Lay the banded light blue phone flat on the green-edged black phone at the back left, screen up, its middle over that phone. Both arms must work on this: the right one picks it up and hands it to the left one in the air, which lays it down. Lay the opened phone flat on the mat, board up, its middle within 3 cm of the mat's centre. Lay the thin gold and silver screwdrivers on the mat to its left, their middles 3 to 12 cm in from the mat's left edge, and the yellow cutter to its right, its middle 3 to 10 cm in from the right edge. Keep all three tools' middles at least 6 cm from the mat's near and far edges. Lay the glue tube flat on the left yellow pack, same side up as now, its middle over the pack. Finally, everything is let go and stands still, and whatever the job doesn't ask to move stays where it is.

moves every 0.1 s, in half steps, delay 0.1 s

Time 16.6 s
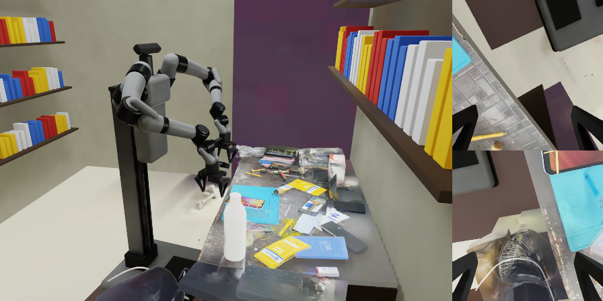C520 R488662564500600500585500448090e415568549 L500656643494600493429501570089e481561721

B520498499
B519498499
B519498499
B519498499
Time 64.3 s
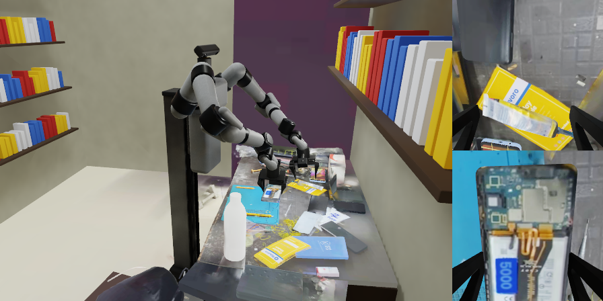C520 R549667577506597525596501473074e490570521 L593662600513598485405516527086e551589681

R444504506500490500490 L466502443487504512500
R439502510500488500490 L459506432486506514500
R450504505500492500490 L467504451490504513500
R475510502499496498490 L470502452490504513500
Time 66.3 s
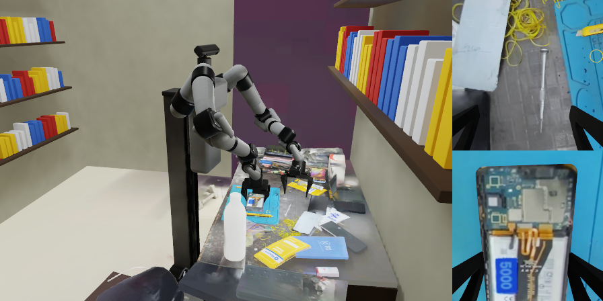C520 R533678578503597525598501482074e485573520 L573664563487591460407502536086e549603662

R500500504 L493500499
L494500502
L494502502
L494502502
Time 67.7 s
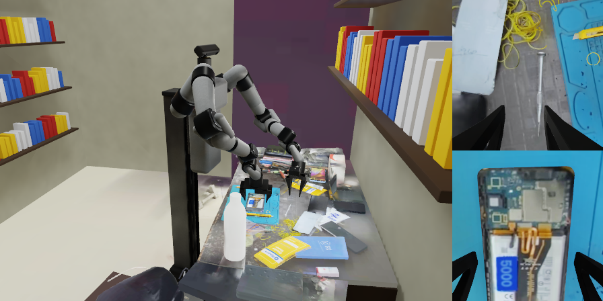C520 R534678579504597526599501483090e486573520 L572664562486590460407501536035e549604662

hold
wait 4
R498486501
R500476500
R497452493 L496504500
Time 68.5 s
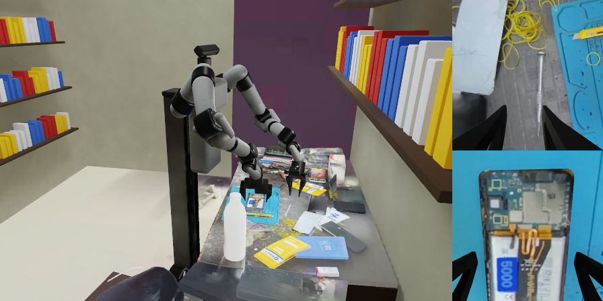C520 R534677580504596526599500484090e485572520 L572664562486590460407501536033e549604662

R495434478 L491510499
R490434459 L486518497
R486442445 L482522494
R481452443 L480522493499502498500
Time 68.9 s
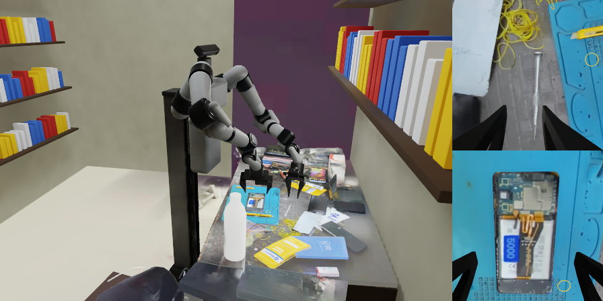C520 R533666576505596526599500484090e481563518 L571666562485590460406500535033e548605662

R482454440 L486520493
R484454440 L493516492
R482454434 L493516492
R489466453 L493510494
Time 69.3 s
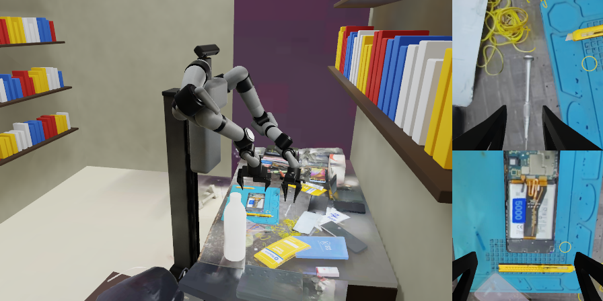C520 R530657565504596527599501484090e471552517 L567671562484590460407500536033e546607661

R489468457 L500508494
R487464458 L503508492
R487464451 L503508490
R491470456 L501506493
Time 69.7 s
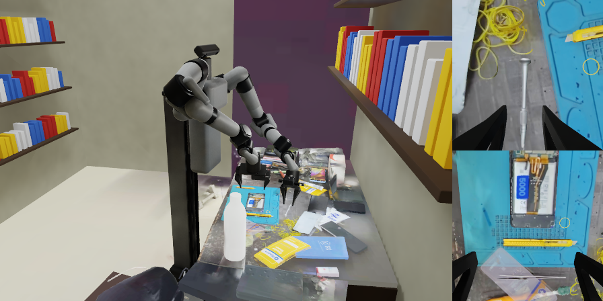C520 R528651556504596527599501484090e463545518 L566674561484590460407499536033e546609660

R494482474 L501500493
R496484480 L501504493
R496482480 L501506493
R496482476 L501508493
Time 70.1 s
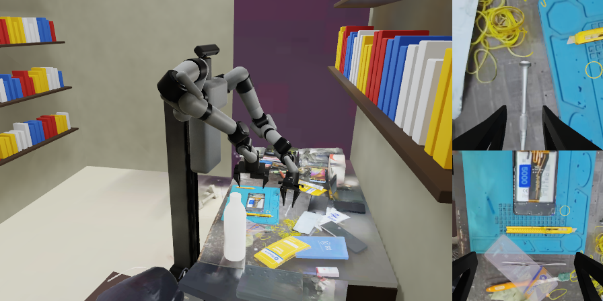C520 R526648552503596527599501484090e458542519 L566675560484590460407499536033e545609659

R498486479 L501504493
R499492487 L501506493
R501494491 L501508493
R501496493 L501510493
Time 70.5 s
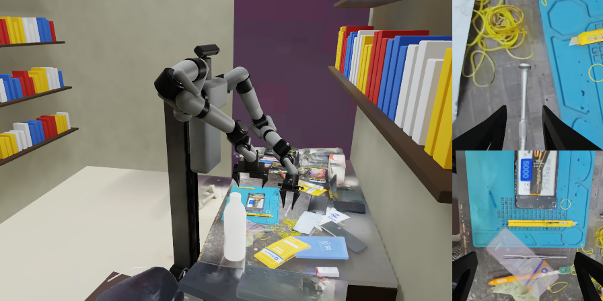C520 R525646550503596527599501483090e456540520 L566677559484590460407499536033e544610658

R500496494 L501508491
R500496496 L501502491
R500496496 L501500493
R500496496 L505498496
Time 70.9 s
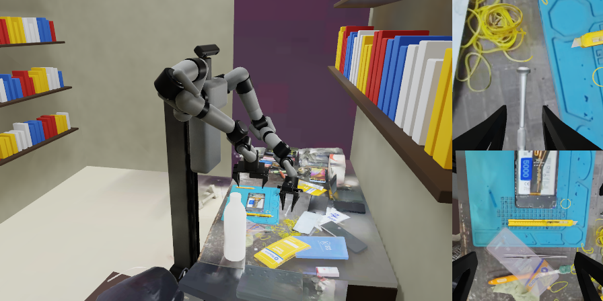C520 R525646550503596527599501483090e456540520 L565679558484590460407499536033e544611657

R501496497 L506498498
L506496498
L506496498
L503496497
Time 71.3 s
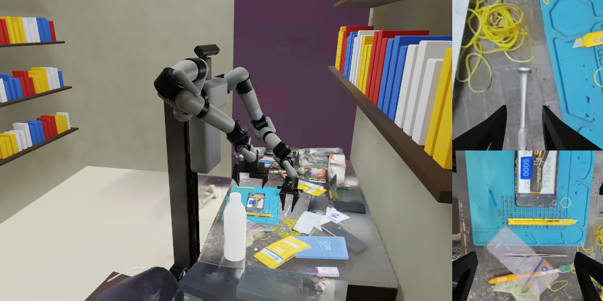C520 R525646549503596526599501483090e456540520 L565679558484590460407500536033e544611657

L501496497
hold
hold
hold
L500498500500502500466
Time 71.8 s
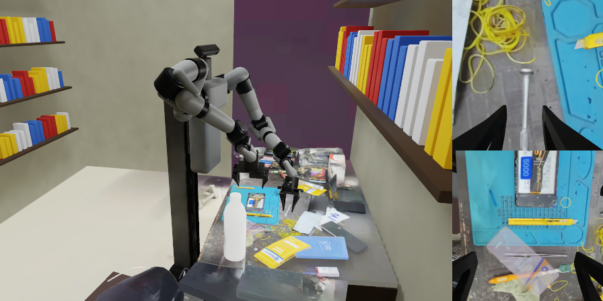C520 R525646549503596526599501483090e456540520 L566679558485590460407501536033e544611656

L500498500500502500466
L501498502500500500481
L501498502500500500491
L501498502500500500491
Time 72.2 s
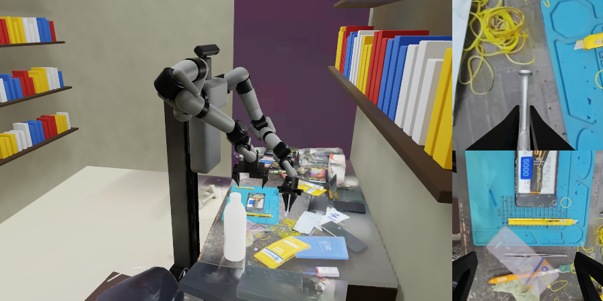C520 R525646549503596526599501483090e456540520 L565679558485590459407501537010e544611657

L501498502500500500491
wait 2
L500486500
L502476499
L497458503501502502491
L497446510503504501491
L487452521502514499491
